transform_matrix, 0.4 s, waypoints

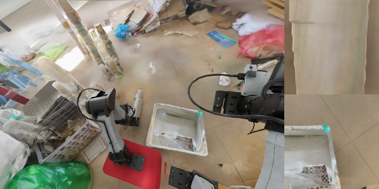R 276 -209 566, 49 0 -87, 2 -100 2, 98. L 236 266 84, 21 3 -98, 17 -99 1, 98. Camera 57 -28 948, 43 29 -86, 29 -94 -17
right matrix: 0.869 0.021 0.494 0.276 0.026 -1.000 -0.003 -0.209 0.494 0.016 -0.869 0.566; gripper: 0.098
left matrix: 0.964 0.166 0.208 0.236 0.164 -0.986 0.028 0.266 0.210 0.008 -0.978 0.084; gripper: 0.098

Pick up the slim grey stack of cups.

left matrix: 0.961 0.175 0.214 0.243 0.172 -0.985 0.030 0.269 0.216 0.008 -0.976 0.026
